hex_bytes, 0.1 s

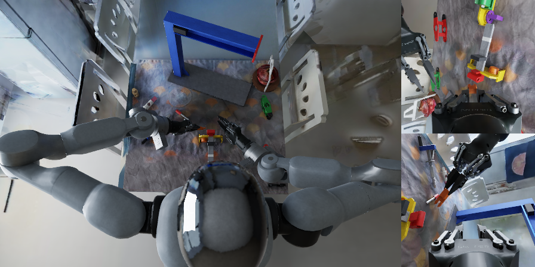R 69 1028 394, -60 27 75, 1 -94 34, 28. L -23 1073 375, 65 73 21, -71 68 -18, 15. Camera 1217, -1 95 31, 100 1 0

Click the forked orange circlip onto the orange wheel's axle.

800800800800800800B6C801853867764874891FFF
